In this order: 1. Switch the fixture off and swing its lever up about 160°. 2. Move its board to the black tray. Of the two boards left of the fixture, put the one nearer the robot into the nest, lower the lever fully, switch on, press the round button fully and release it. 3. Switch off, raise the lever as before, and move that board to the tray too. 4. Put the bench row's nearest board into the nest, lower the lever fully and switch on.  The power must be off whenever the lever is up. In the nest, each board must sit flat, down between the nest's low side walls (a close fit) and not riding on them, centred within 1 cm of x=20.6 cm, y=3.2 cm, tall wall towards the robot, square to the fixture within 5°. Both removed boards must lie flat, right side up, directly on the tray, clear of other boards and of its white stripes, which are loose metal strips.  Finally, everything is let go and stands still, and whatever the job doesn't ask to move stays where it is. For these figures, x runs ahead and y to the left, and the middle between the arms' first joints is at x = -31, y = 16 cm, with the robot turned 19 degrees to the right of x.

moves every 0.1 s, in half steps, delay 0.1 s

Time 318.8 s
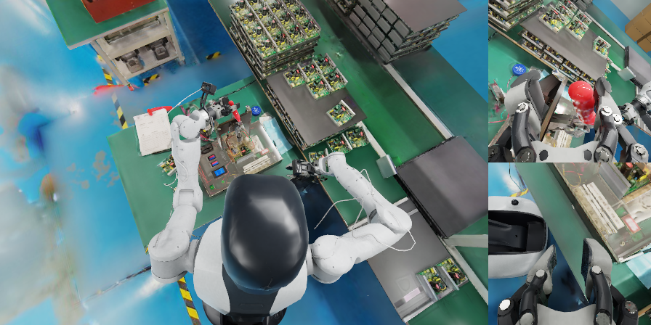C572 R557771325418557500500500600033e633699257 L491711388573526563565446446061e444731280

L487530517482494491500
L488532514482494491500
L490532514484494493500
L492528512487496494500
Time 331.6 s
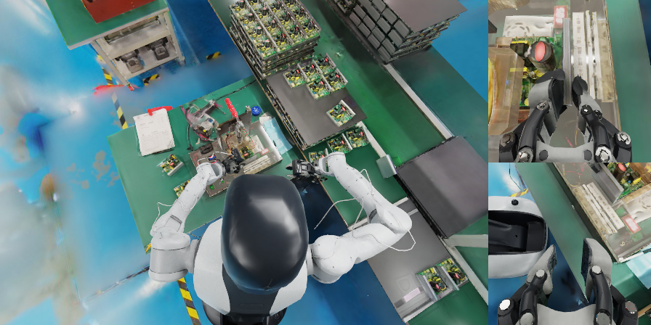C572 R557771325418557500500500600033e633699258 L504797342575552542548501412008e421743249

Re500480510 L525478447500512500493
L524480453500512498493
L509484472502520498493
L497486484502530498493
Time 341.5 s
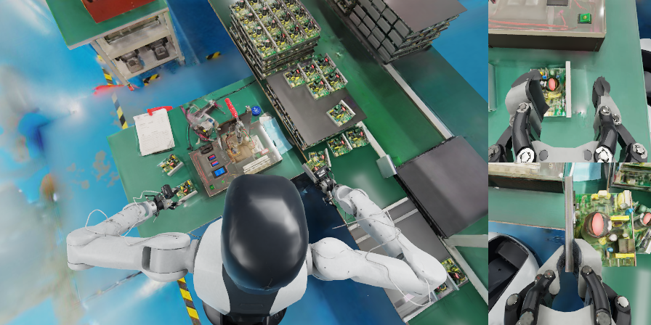C572 R595774320457566561582500558008e640685219 L420795295573550548555500416059e376688236

R574500470498526498493 L438544462
R572500471498526498493 L452536470
R570498473500526500493 L466528478
R570502469500528500493 L474520482e502514489
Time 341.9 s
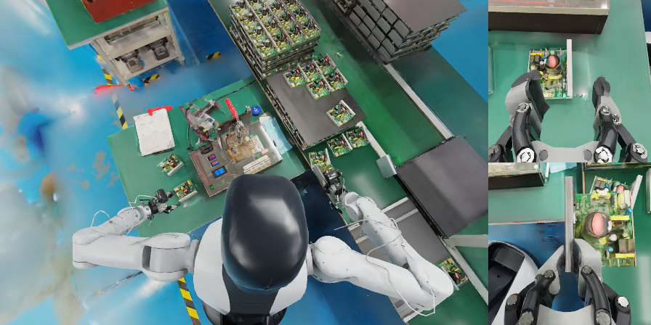C572 R609773316468567568590500543008e639681212 L411800291573550548555500416059e377693236

R572502469500528500493 L481516485e502508487
R569502467498526500493 L486510488
R572502469498526500493 L490506492
R576502468500526498493 L493506493
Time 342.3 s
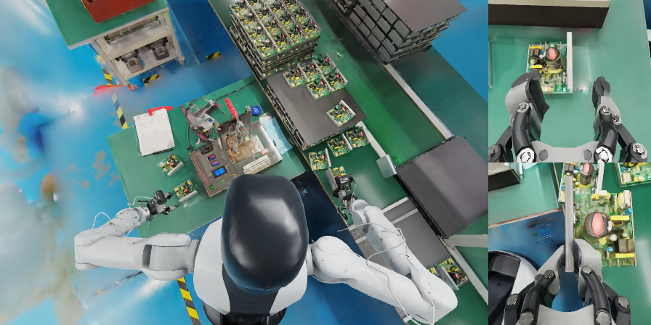C572 R624773309483567572597501523008e636678204 L410802290572550548555500416059e378695235

R576502468500526498493 L493506493
R575502466500528500493e491480483 L493506493
R547502479500518500493e495484495 L493506493
R546504475498516498493 L493506493
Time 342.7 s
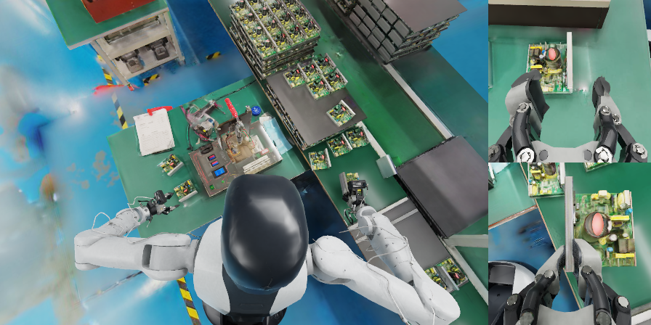C572 R637774304495567574600500506008e634675200 L410802290572550547555500416059e377695235

R556504472500520498493 L493504493
R575504464500526498493 L493504495
R548504475500516500493 L496502499
R549502477500516498493
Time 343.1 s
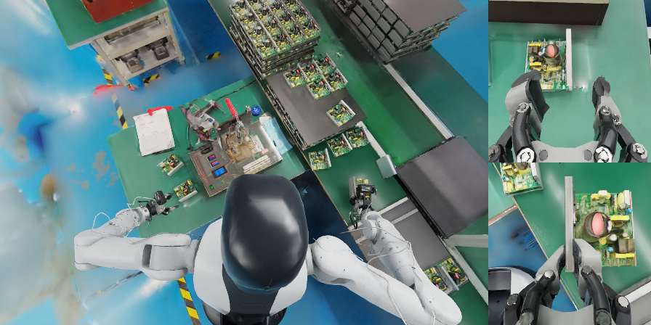C572 R648774298505567574600500493008e633674198 L409802289572551547555500416059e377695234

R558504471500522500493
R575504462500526498493
R548502475500516498493
R546504475500516498493
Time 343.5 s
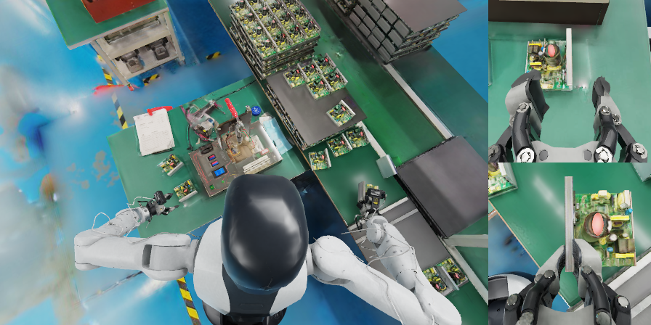C572 R657775293515567573598500480008e632674196 L409802289572551547555500416059e377695234

R556506470502522500493
R574508458502526498493
R548504471500516500493
R546504471500516500493
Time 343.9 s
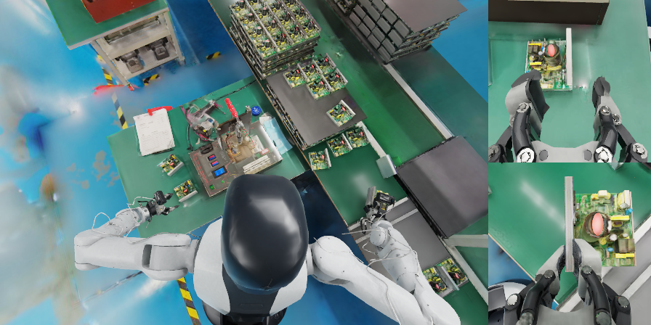C572 R667776287525567570594500467008e631674195 L409802289572551547555500416059e377695234

R555508466500520500493
R569510455500524498493e500498502
R547506469500516498493e503496504
R543510470500514498493
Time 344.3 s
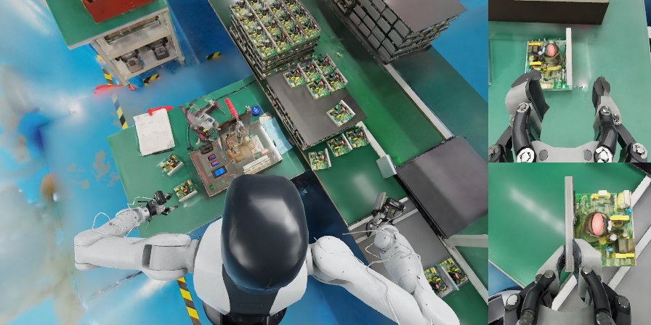C572 R678778281534566567589500454008e631675194 L409802289572551547555500416059e377695234

R551512465500518500493
R565512454500522498493
R544508472500514498493
R544510472500514498493
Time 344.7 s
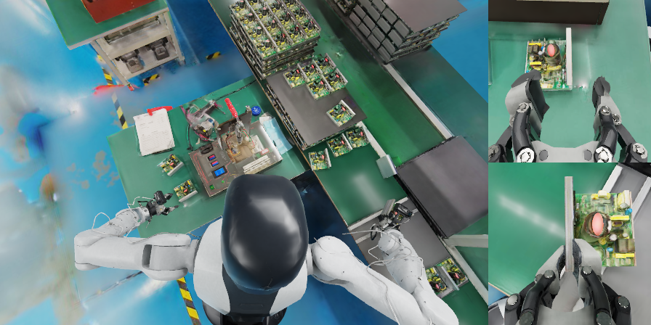C572 R688780272543566561582500443008e631676194 L409802289572551547555500416059e377695234

R551512466500518500493
R563512454500522498493
R541508470500514498493
R540508473500514500493
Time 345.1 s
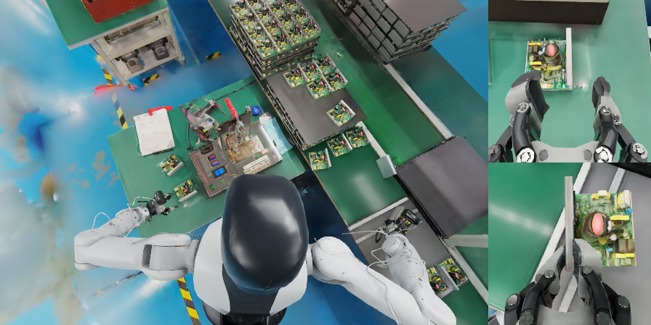C572 R697782266549566556575500434008e632678195 L409802289572551547555500416059e377695234

R551512465502518500493
R565514452500522498493
R541510470500514498493
R540508475500514498493
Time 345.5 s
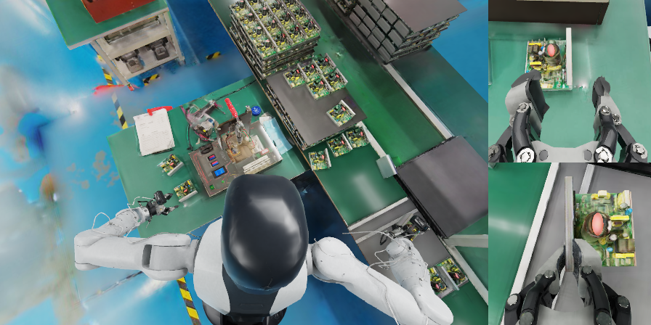C572 R707784258557566549566500425008e632681196 L409802289572551547555500416059e377694234

R551512466500518500493
R563512454500522498493
R543508470500514498493
R535506478500510500493
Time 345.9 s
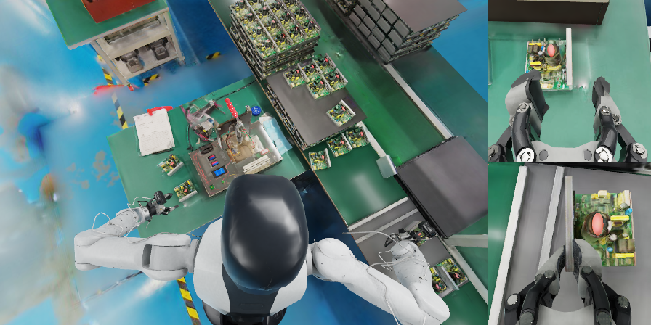C572 R715786252562566543557500418008e633683197 L409802289572551547555500416059e377694234

R535506478500512500493
R536506473500512498493
R529506481500510498493
R524504486500508500493
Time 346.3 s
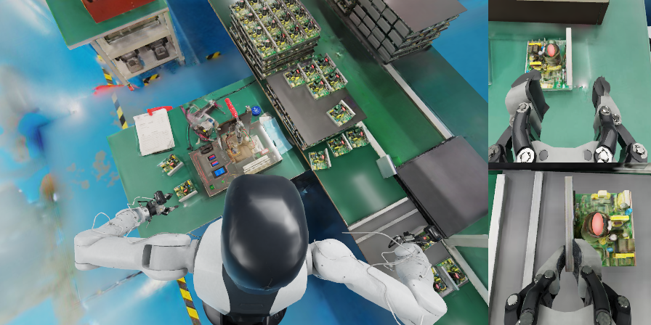C572 R722788247566566537549500413008e634686199 L409802289572551547555500416059e377694234

R518502489
R513502492
R511502494500504498493
R511502494
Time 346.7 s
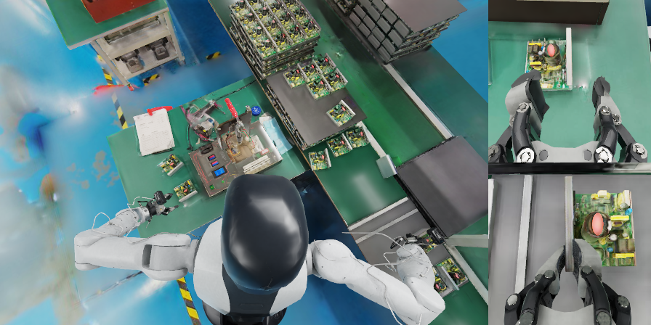C572 R724789245567566535547500412008e635687200 L409802289572551547555500416059e377694234

R513500494500504500493
R515500491
R515500491500504498493
R509500494
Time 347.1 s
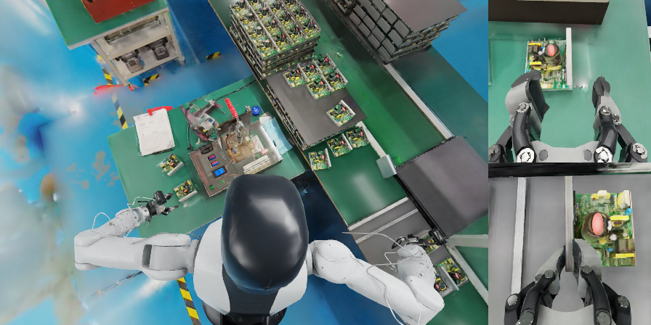C572 R726789244567566534545500411008e635688201 L409802289572551547555500416059e377694234

R504500499
Re504496509
hold
hold
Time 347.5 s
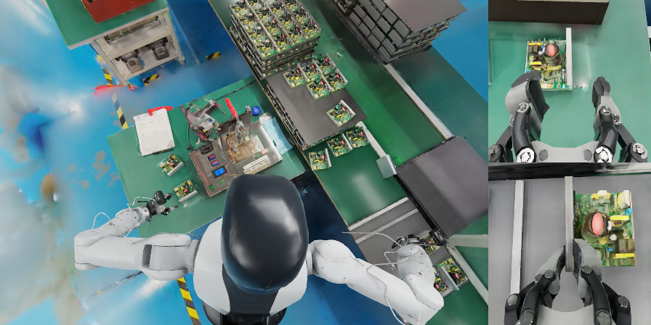C572 R726789244568565533544500410008e635688202 L409802289572551547555500416059e377694234

R503500495
hold
hold
hold
